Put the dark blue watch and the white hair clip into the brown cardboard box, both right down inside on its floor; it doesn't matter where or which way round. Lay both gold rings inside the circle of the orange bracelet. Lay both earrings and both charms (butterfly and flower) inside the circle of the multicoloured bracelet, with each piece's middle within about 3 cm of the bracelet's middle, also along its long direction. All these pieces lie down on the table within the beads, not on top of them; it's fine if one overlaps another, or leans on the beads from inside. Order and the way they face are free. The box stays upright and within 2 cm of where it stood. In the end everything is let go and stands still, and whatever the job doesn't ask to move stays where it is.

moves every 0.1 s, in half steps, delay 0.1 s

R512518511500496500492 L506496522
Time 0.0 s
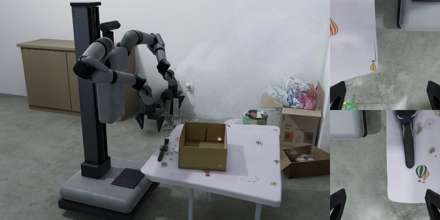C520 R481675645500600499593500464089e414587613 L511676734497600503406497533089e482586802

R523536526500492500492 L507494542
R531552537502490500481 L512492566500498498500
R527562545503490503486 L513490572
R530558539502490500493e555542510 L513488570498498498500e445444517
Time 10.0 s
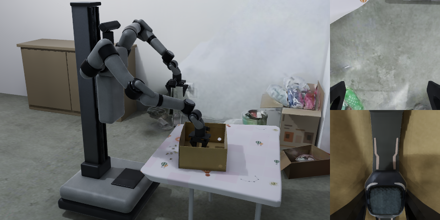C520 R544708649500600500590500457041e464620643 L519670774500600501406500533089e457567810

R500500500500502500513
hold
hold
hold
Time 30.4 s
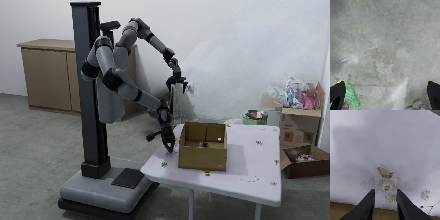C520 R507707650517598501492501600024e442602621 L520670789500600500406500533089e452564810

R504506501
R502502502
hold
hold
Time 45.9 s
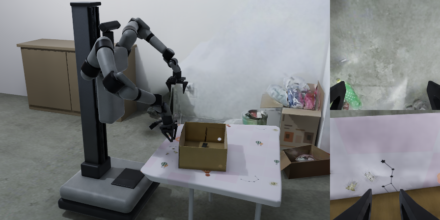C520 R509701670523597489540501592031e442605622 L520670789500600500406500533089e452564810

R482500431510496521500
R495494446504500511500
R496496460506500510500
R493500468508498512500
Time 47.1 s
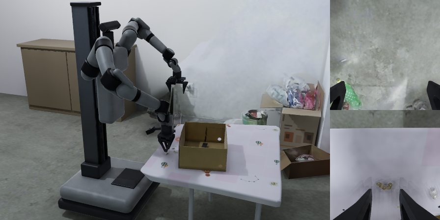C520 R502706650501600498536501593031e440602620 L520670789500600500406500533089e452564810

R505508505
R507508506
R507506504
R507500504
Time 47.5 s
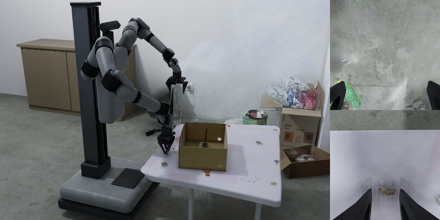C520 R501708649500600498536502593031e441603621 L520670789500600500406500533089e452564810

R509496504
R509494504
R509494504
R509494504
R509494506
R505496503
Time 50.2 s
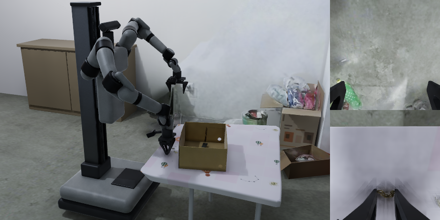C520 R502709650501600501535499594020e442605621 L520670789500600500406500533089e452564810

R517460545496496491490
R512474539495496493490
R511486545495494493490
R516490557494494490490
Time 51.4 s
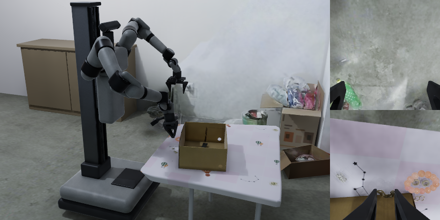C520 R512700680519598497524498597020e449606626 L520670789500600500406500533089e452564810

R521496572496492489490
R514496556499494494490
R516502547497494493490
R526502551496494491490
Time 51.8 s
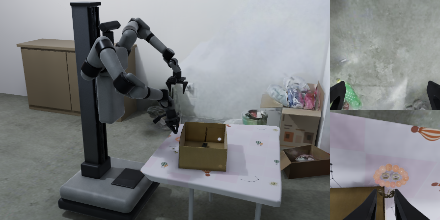C520 R516699691526597497520498598020e453609631 L520670789500600500406500533089e452564810

R533502566496494489490
R520500549497494493490
R521504544495494493490
R529506545494494490490
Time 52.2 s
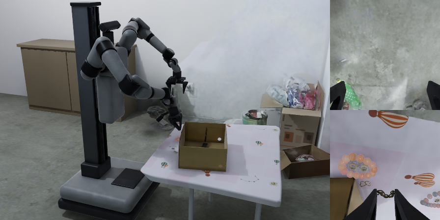C520 R522698702533595497515498599020e459613637 L520670789500600500406500533089e452564810

R536506561496494489490
R521500552500494492490
R528502543497496493490
R540506541495498495490
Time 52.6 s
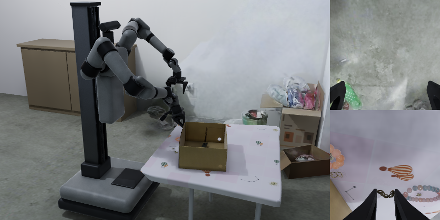C520 R528699711539592497511498599020e463616644 L520670789500600500406500533089e452564810

R550506554497496493490
R531498548501496496490
R537498539
R549504539
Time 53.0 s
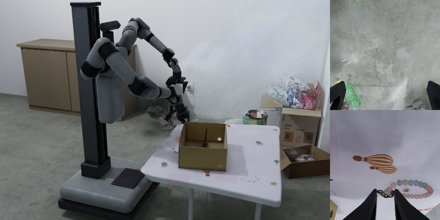C520 R536700719542591496510500600020e468618653 L520670789500600500406500533089e452564810

R560504542
R537496545
R530500539
R531508527
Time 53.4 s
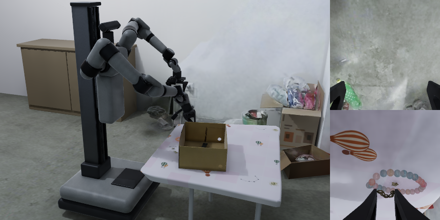C520 R545701725542591496510500600020e472619664 L520670789500600500406500533089e452564810

R533510519
R525502526
R515500524
R512504513
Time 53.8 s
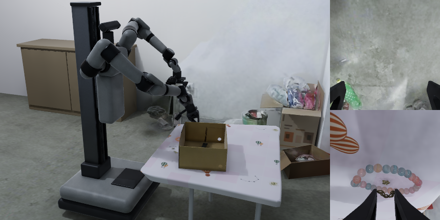C520 R551703728542591496510500599020e474619672 L520670789500600500406500533089e452564810

R508510508
R509510506
R507508508
R507506508
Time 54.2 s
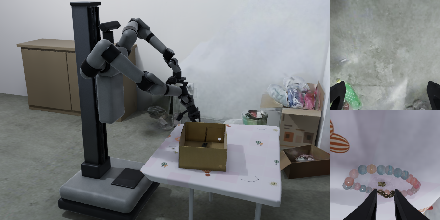C520 R553705729542591496510500599020e475619676 L520670789500600500406500533089e452564810

R507506506
R507508508
R503504507
R499500506
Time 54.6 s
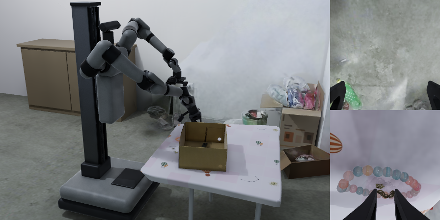C520 R554706730542591496510500599020e475619679 L520670789500600500406500533089e452564810

hold
hold
R500498502500498500514
R500498502500498500509
R500498502500500500508
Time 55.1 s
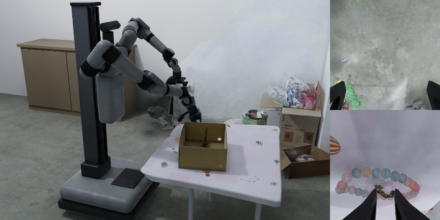C520 R554706730542591496510500600024e475619680 L520670789500600500406500533089e452564810

hold
hold
hold
R486484491
R471470483
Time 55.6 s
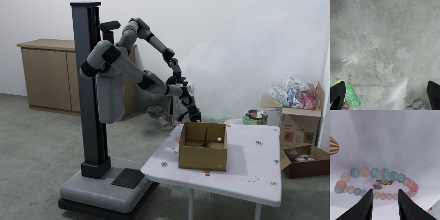C520 R553706731541591497509499600028e475619678 L520670789500600500406500533089e452564810

R458476456
R454494431494502499500
R445504425494502501500
R468502448
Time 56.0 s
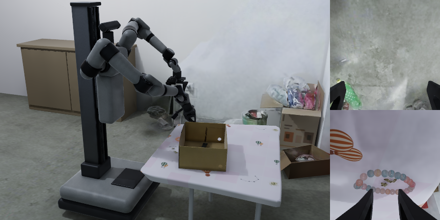C520 R544701727542591499508498600028e472619664 L520670789500600500406500533089e452564810

R469498454
R457494452
R443496443
R468502448496504499500
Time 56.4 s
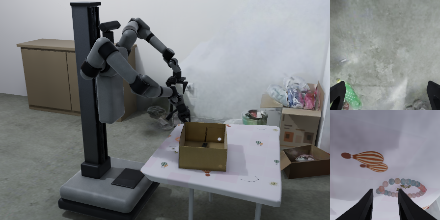C520 R535700720542591499507498600028e468617653 L520670789500600500406500533089e452564810

R471500447496504501500
R461496446497502503500
R448496438499502506500
R471502447497504503500
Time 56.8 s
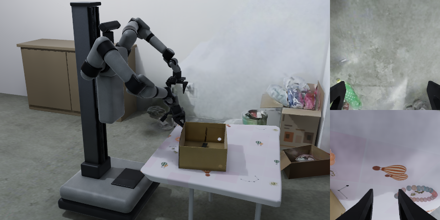C520 R527699712540591499508498600028e464614644 L520670789500600500406500533089e452564810

R477504446498504508495
R472502443500500510495
R462502428499500512500
R477504444498502508500
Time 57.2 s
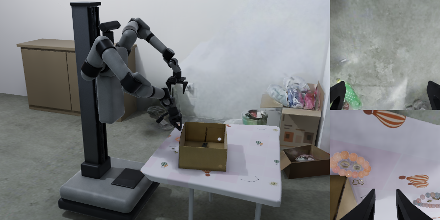C520 R521699701535594498509499600023e460610637 L520670789500600500406500533089e452564810

R480506449500500510500
R479506444501498515500
R480508422501500516500
R491506439498502510500
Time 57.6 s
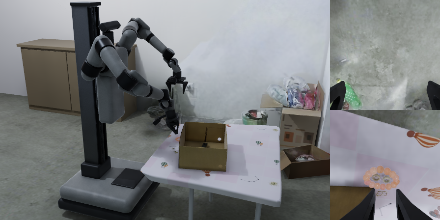C520 R516701692527596499508499600023e456606632 L520670789500600500406500533089e452564810

R497504440498504508500
R491504439502502511500
R490506422501502513500
R498504436498504508500
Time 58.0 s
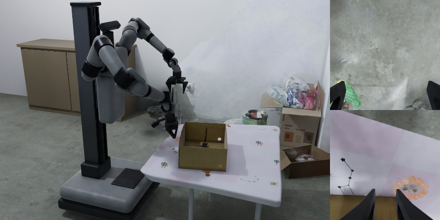C520 R513702681519598500508499600023e453603630 L520670789500600500406500533089e452564810

R498502451500502508500
R495502458502500509500
R498502452501502506500
R499502459499502506500
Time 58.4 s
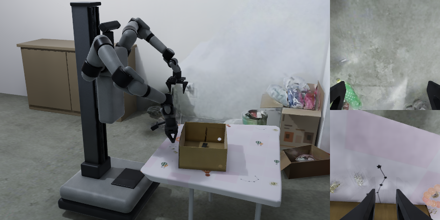C520 R511704671512599500508499600023e452601628 L520670789500600500406500533089e452564810

R499500465
R503498476
R505504485500500500500
R507510487
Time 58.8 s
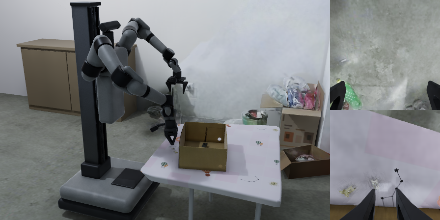C520 R510704666509600500509499600023e451600627 L520670789500600500406500533089e452564810

R506512489
R503512497
R502512498502500502500
R503512497
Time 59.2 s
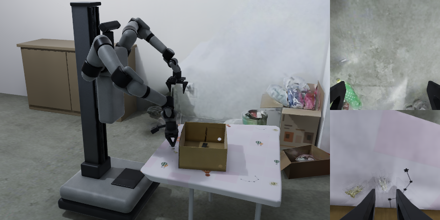C520 R510706664509600499509500600023e451601628 L520670789500600500406500533089e452564810

R502512498
R502508500
R502504498
hold
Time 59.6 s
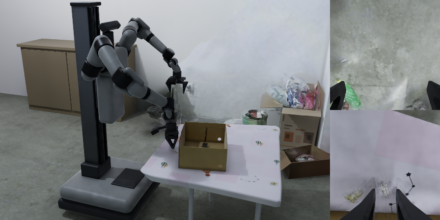C520 R510708664508600499509500600023e452602628 L520670789500600500406500533089e452564810

hold
hold
hold
hold
hold
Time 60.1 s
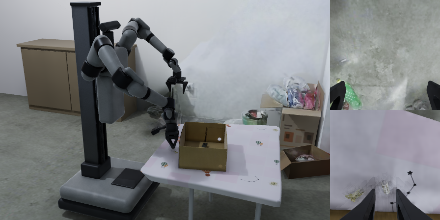C520 R511708663509600499509500600023e452602628 L520670789500600500406500533089e452564810

hold
R500506500
R500510500
R500508500
R500508500
R502508500
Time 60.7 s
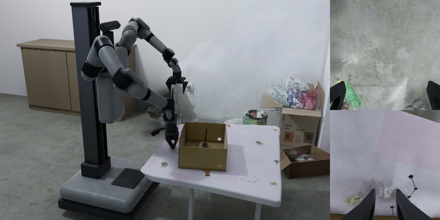C520 R511709663509600499509500600023e452603628 L520670789500600500406500533089e452564810

R502506500500502500476
R502502502500502500476
R502500500500500498489
R500500498500500500494
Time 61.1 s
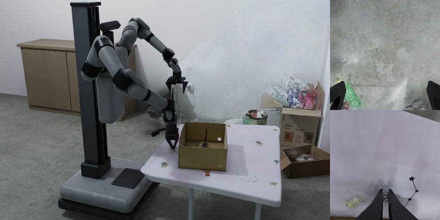C520 R511710663509600499509500600006e452604629 L520670789500600500406500533089e452564810

R500500500500500500494
R500500498500502500494
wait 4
R500486500
R498474502
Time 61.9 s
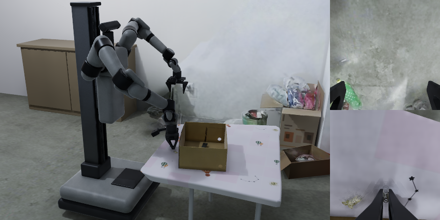C520 R511710664508600500509499600006e452603628 L520670789500600500406500533089e452564810

R498448500498508498494
R500424492499516496494
R503408488501526494494
R503404484502534492494
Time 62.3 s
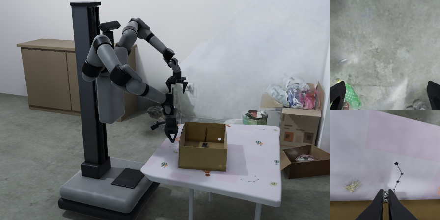C520 R510699666509600502517496598006e449598626 L520670789500600500406500533089e452564810

R505404485502538492494
R507406485501538494494
R521420480502538492494
R538432476500538490494
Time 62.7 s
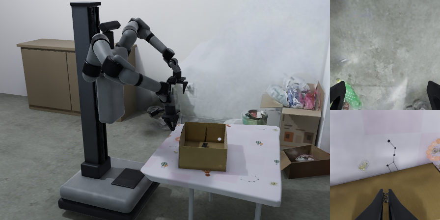C520 R511682665513599503542492591006e441587622 L520670789500600500406500533089e452564810

R552456468500536492494
R562472469499534494494
R546488475499524496494
R547496482499522496494
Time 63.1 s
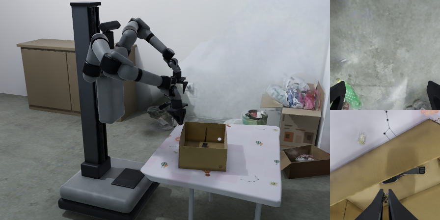C520 R522673659520598499562489578006e440585622 L520670789500600500406500533089e452564810

R554504479501524496494
R557504475501524494494
R557502475501524496494
R560506478501526496494
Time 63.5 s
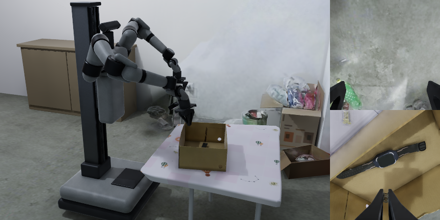C520 R532673654523597496573485567006e445588623 L520670789500600500406500533089e452564810

R556504479501524496494
R553514483501526496494
R556524477501532494494
R540520486501524496494
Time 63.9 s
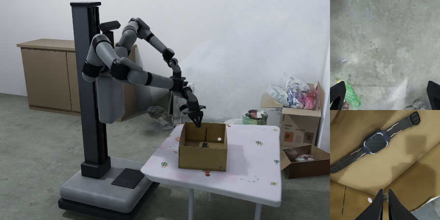C520 R544674649526596492584481551006e450592626 L520670789500600500406500533089e452564810

R526538493500508500494
R529554490
R531568488500502500494
R522574501
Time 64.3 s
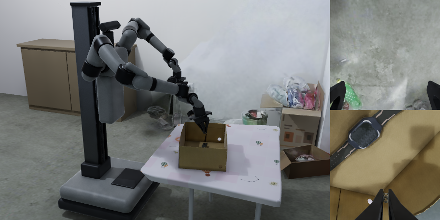C520 R551681645526596489588481544006e456599630 L520670789500600500406500533089e452564810

R517574506
R513570505
R507548504
R509536506
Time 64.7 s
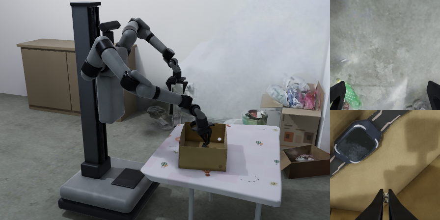C520 R554695644526596490588481543006e460608635 L520670789500600500406500533089e452564810

R511532505
R510532502
R503532505
R505516505
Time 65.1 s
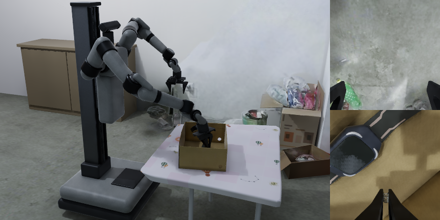C520 R555702643526596490588481543006e463612639 L520670789500600500406500533089e452564810

R507512506
R507512504
R503516503
R501514504
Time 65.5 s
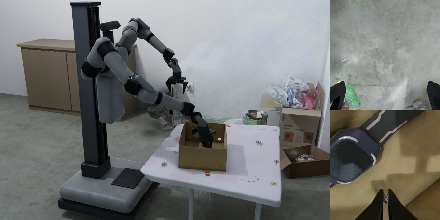C520 R556704643526596490588481543006e464613641 L520670789500600500406500533089e452564810

R503510503
R505510503
R503512503
R503508505
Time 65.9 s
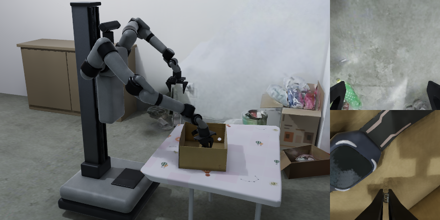C520 R556707643526596490588481543006e465615643 L520670789500600500406500533089e452564810

R503504505
hold
hold
hold
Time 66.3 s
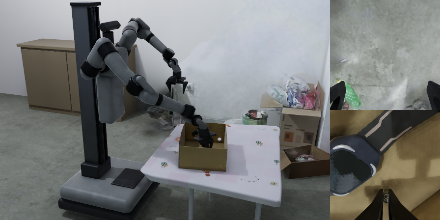C520 R557707644526596490588481543006e465615643 L520670789500600500406500533089e452564810

hold
R500500500500498500514 L497506477502510498500
R500500500500498500509 L496512452505518497500
R496484499500500500507 L495516427503524497490
R494466501 L493520421505526497490
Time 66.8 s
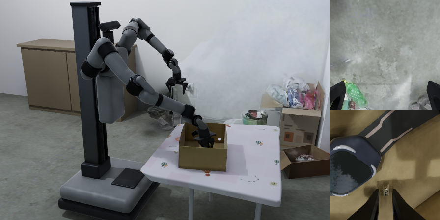C520 R557707644527596491587480544015e465615643 L520671784502600503408501540087e453565810

R490458500 L493520427505526495495
R485440482497502503500 L490522424505526497494
R478430479499502506500 L490522426505526497494
R476426476 L490520424507526497500
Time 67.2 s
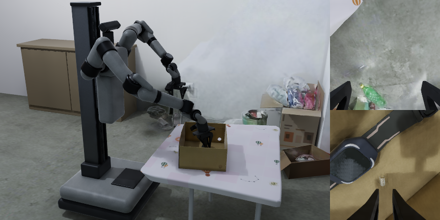C520 R554699646526596493587480544015e462611638 L520674770507600506417503555074e459569810

R473426474497502505505 L490520424507526497493
R468428477498502508505 L490520424505526497493
R468428479498502508500 L488522424505526497500
R458434475499502506500 L488522424505526497493
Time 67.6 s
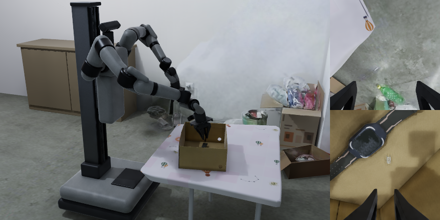C520 R550685644523597494588482544019e456602630 L519678756512599509428502569065e468575808

R447444470498502508500 L488520422505526497493
R440454466498502508500 L488520422507526497500e555528465
R434468465498504508500 L488520422505526495495e554524459
R426482465500502508500 L501512422504526491495
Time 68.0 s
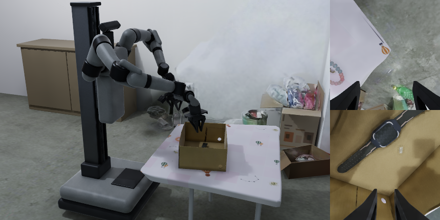C520 R541675641519598495589485544019e448593624 L516683742515598511441500581056e477582803

R422492465500502508500 L511504421503526488500
R420494462500502508505 L498514426504526493495
R423492469501502506505 L493518427504526493495
R427492470501502506500 L495518427504526493500
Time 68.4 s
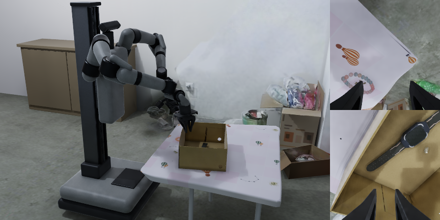C520 R526673635514599496590489543022e438587620 L517685727523597509457502590049e486587795

R424494471 L494518425502526492500
R424494471501500506500 L490522426501526494500
R422494473503500507500 L487522428503526495500
R424494471503502507500 L489520428503526495491
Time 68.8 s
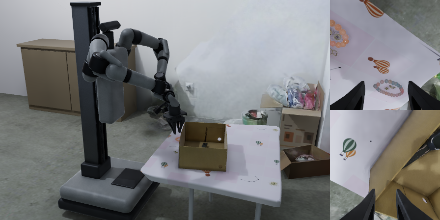C520 R512673630511599496590492543023e428582617 L517688712531595506473503596047e494594786

R424494473 L488520424503528495491
R424494473501500504500 L490520426504526493495
R424494471501500506505 L488522426504526493500
R424494471501502506505 L486522425503528495500
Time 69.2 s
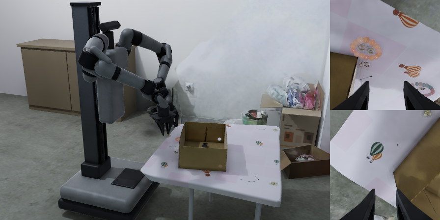C520 R498672625507600498591494542024e417577617 L516691698536593502490502599037e499599775

R424494471501500504500 L488520426501528494500
R426494474501500504500 L490518426500526492500
R426494472501502506500 L490518424500526492500e509518439
R429494476 L488520424499528494500e507516438
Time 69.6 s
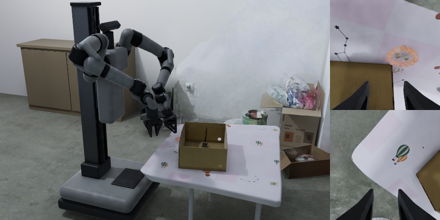C520 R484672620503600499591497542027e408573618 L515695684541591497507500600037e501604765

R443496481501500504500 L488518424497528493500
R454496486 L492516423498528491500
R464496488 L488518424497528493500
R477498495 L488510450498516498500
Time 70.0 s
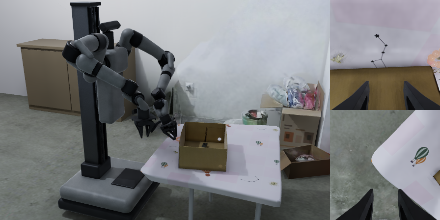C520 R474671616501600500591499542027e401571619 L514699670545589488525500597037e502608754

R488498499 L491508457498514498500
R497498503 L495510456499516496500
R497498505 L498510452497516495500
R497498503 L491504457497514497500
